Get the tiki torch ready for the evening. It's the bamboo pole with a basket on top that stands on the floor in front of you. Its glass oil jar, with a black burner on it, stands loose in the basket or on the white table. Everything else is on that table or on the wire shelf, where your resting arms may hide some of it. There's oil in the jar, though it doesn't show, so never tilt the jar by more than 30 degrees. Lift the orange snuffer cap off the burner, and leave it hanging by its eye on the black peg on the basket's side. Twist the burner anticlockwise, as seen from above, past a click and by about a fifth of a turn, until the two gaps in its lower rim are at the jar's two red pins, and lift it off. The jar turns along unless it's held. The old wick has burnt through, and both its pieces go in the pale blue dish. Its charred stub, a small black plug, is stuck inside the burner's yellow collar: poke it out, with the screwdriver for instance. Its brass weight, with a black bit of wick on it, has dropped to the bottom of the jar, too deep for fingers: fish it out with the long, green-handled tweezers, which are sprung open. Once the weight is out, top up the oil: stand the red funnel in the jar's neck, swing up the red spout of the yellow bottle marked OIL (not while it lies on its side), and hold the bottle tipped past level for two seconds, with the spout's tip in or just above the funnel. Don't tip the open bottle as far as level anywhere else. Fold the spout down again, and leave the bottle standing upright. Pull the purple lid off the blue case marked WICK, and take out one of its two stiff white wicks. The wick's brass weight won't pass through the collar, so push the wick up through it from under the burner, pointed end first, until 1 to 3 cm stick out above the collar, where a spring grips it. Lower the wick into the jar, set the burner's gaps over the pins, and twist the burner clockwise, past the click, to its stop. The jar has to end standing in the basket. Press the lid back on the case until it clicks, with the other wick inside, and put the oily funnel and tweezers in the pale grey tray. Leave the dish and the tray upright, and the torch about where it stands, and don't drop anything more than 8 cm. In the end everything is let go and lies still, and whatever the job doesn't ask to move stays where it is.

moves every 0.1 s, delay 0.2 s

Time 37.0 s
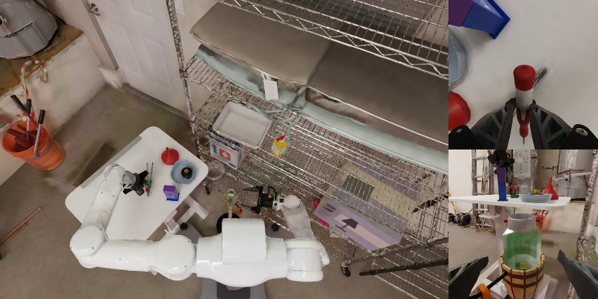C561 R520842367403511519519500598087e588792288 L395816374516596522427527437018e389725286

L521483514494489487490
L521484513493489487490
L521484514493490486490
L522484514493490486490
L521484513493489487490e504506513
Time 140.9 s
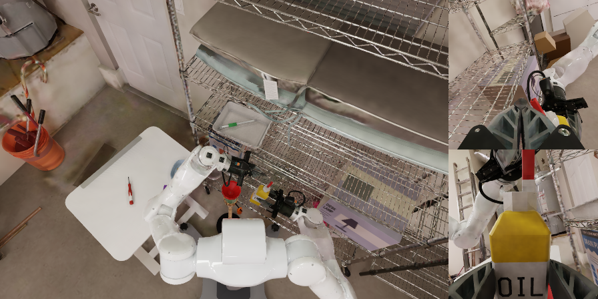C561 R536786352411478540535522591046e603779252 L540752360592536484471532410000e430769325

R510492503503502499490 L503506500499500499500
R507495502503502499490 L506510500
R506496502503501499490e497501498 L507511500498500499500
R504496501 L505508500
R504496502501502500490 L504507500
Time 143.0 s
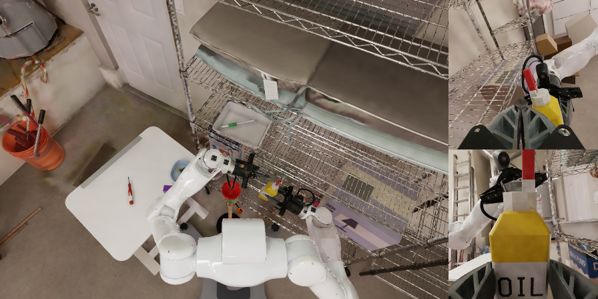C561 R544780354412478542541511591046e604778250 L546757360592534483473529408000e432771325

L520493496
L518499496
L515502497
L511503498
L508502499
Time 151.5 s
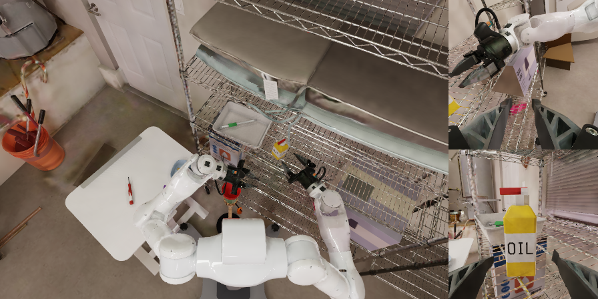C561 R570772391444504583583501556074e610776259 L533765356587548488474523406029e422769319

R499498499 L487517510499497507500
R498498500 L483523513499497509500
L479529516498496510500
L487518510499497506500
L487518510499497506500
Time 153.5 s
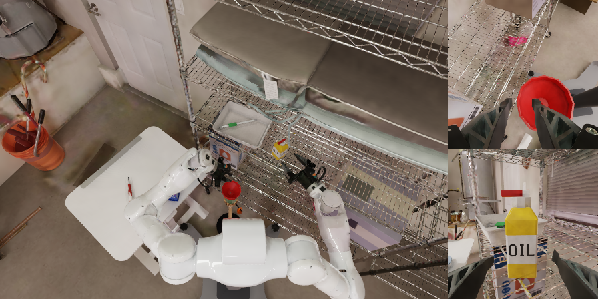C561 R569772391444504583583501556074e610776259 L505805378554584499487507401029e415759322

L496506504499499502500
L496506503499499503500e499493504
L496506503e499493504
L496504503500499502500
L497502502
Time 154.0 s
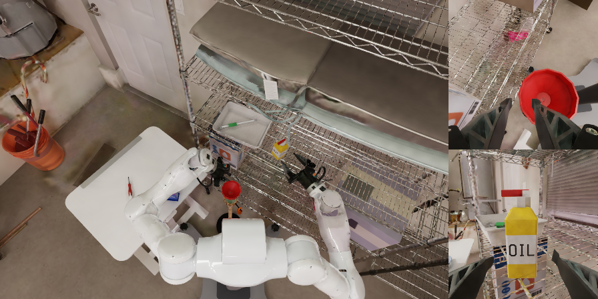C561 R569772391444504583583501556074e610776259 L503808380551586499488506401029e416758323

hold
hold
hold
L504507502
L508513502
L511517500
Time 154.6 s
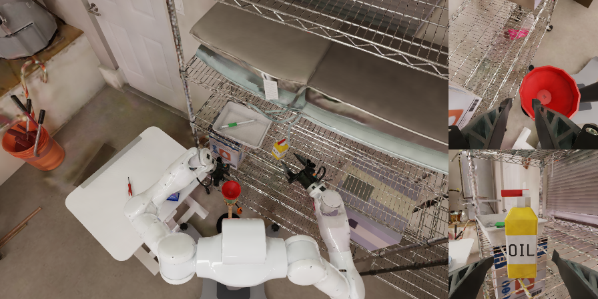C561 R569772391444504583583501556074e610776259 L502809380550586499489506401029e415757323

L509517499
L508514499
L507511500
L506510500
L504507499
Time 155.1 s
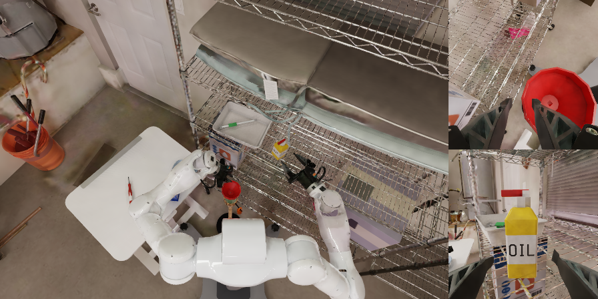C561 R569772391444504583583501556074e610776259 L506816381550587500489506401029e419760324

L503506499
L504506499
L504508499
L505508499
L503505499499500501471
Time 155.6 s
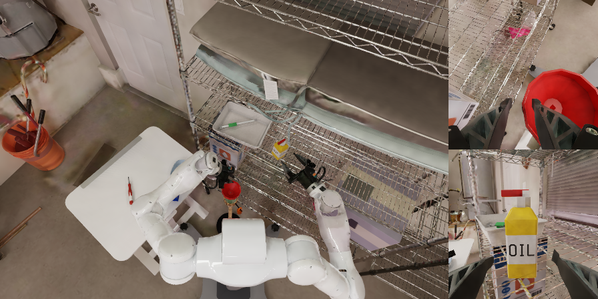C561 R569772391444504583583501556074e610776259 L508819381550587500489506401029e421761325

L502503499499500501471
L500501500500500500483
hold
hold
hold
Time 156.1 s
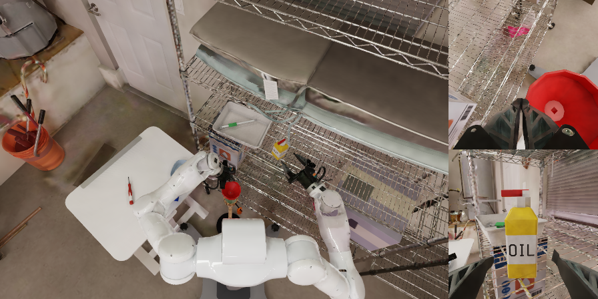C561 R569772391444504583583501556074e610776259 L509820381549587499489505401004e422762325

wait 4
L500493499
L500486499
L501471501
L501461502
L501452505503500498497
L500450507506500496497
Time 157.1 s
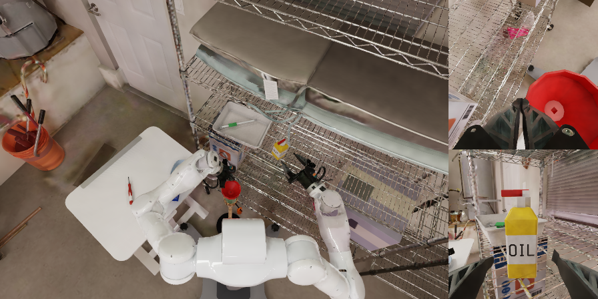C561 R569772391444504583583501556074e610776259 L509816381549587499489504401004e421760326

L499447511510501493497
L498446513513501491497
L498444516515500489497
L498444515516500489497
L498445514516500489497
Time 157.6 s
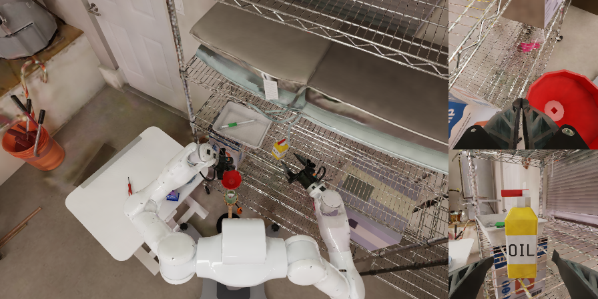C561 R569772391444504583583501556074e610776259 L508788386559580511490521403004e415754325

L498443513516500489497
L498443513516500490497
L499442514517499490497
L503444517517499490497
L505447519516498491497e507505505
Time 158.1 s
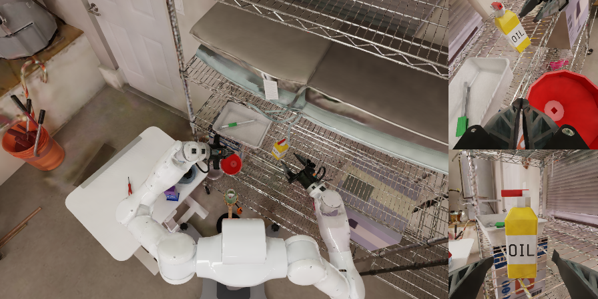C561 R569772391444504583583501556074e610776259 L507760393573561532498549413004e410752321

L512458526516497491497e515510511
L517468533517496491497
L519487534513496493497
L519499532510497495497
L520506530509497496497
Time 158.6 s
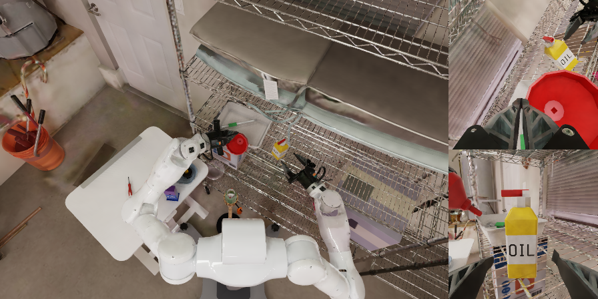C561 R569772391444504583583501556074e610776259 L511739405578538549510570429004e414755323

L512504517505498497497
L511505514503498498497
L511504518505497497497
L513507516505498497497
L510506513503499498497
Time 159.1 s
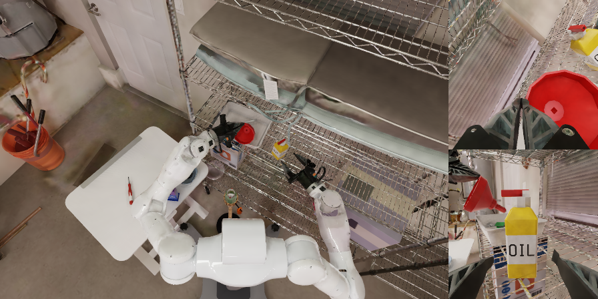C561 R569772391444504583583501556074e610776259 L519740418577524559520578441004e422760327

L508504511503499499497
L505501508
L505500506502499499497
L505500506
L506501505502499499497
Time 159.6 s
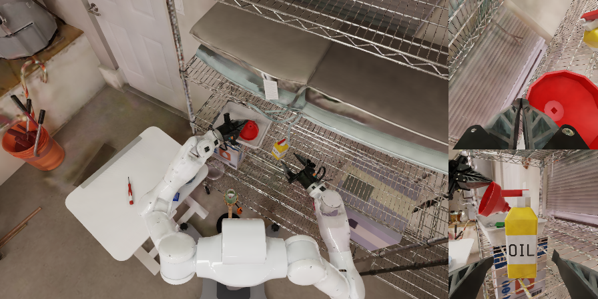C561 R569772391444504583583501556074e610776259 L523743423577519561523581446004e426762328

L505501506
L506502505502499499497
L504501505
L503500502
L502499501
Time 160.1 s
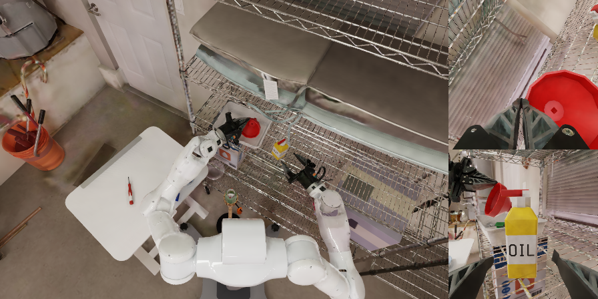C561 R569772391444504583583501556074e610776259 L525743427575516564526582449004e429763329

L502498500
L501498500
L501498500
L501498500
L501498500
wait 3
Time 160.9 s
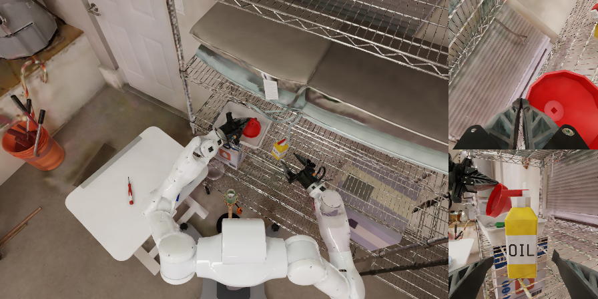C561 R569772391444504583583501556074e610776259 L526744427575516564526582449004e429764329

hold
L500504501
L500507501
L500514501
L500520501
L499524500
L499522500
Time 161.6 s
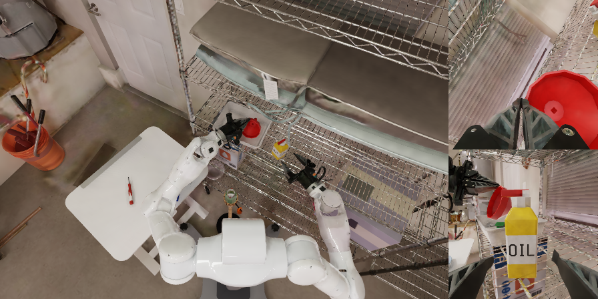C561 R569772391444504583583501556074e610776259 L526746427575515564526583450004e429764329

L499518500
L499515500
L499513500
L499511500
L499510500
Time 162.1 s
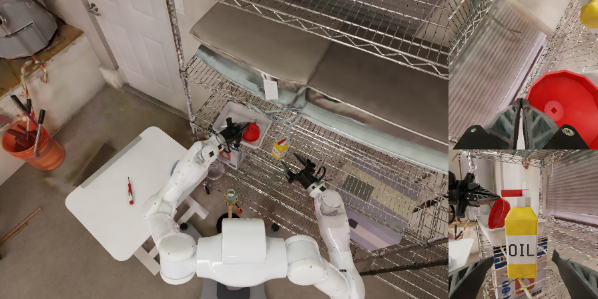C561 R569772391444504583583501556074e610776259 L526754427576515564526582450004e429767327

L499509500
L499509500
L499509500
L500508500
L500505500500500500524
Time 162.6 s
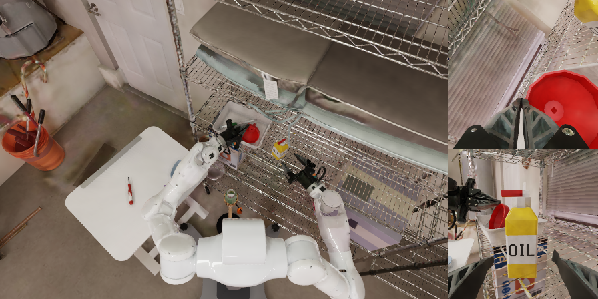C561 R569772391444504583583501556074e610776259 L526758428576515564526582450004e429768326

L500502499500500500524
L500503499499500500518
L500503499
L499503500
L500502500
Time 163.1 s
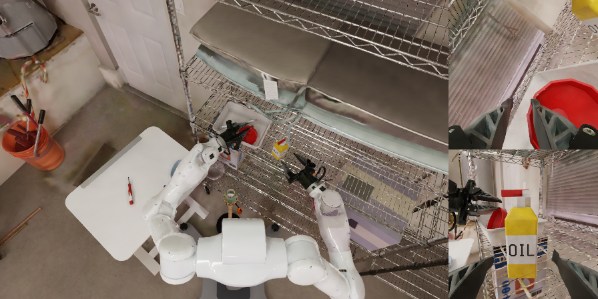C561 R569772391444504583583501556074e610776259 L526759428575515564526583450026e429769325

hold
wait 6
L494495495
L489490490
L480487484500499500500
L476487479500498499500
